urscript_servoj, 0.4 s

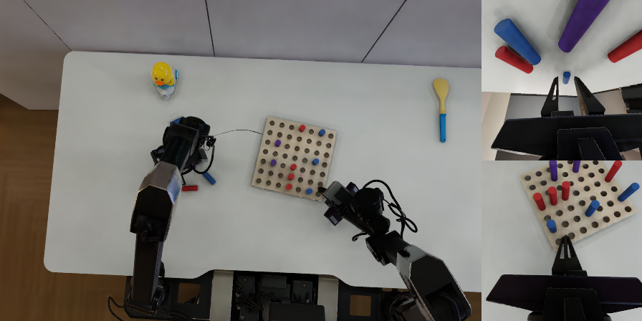R joints 30 105 -30 -33 19 -16, 294 -98 27, 46 62 -64, 81 -59 1, 0. L joints -14 129 -96 77 22 44, 302 327 24, -22 45 -86, -88 -47 -2, 31. Camera 177 103 1302, 14 1 -99, 7 -100 0
servoj([0.5304, 1.8324, -0.5215, -0.5758, 0.3273, -0.2737]) # right
rq_move(255) # right
servoj([-0.2364, 2.2470, -1.6703, 1.3470, 0.3789, 0.7757]) # left
rq_move(173) # left

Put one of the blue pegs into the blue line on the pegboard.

servoj([-0.2328, 2.2717, -1.6567, 1.3276, 0.3779, 0.7794]) # left
rq_move(255) # left
